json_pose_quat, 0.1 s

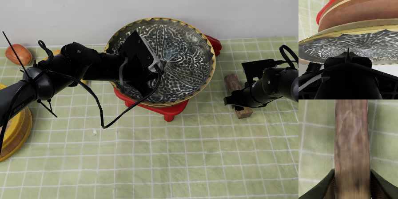R 380 -276 28, 31 6 -95, 14 -99 -1, 37. L 385 -31 185, 32 -75 -57, 92 40 -1, 5. Camera -11 -2 709, 52 -1 -86, -3 -100 -1
{"right": {"position": [0.380, -0.276, 0.028], "rotation": [0.018, -0.985, -0.069, -0.158], "gripper": 0.037}, "left": {"position": [0.385, -0.031, 0.185], "rotation": [0.384, 0.483, 0.744, -0.257], "gripper": 0.005}}

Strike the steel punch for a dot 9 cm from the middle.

{"right": {"position": [0.377, -0.280, 0.021], "rotation": [0.018, -0.986, -0.066, -0.154], "gripper": 0.054}, "left": {"position": [0.384, -0.032, 0.191], "rotation": [0.390, 0.482, 0.741, -0.257], "gripper": 0.000}}
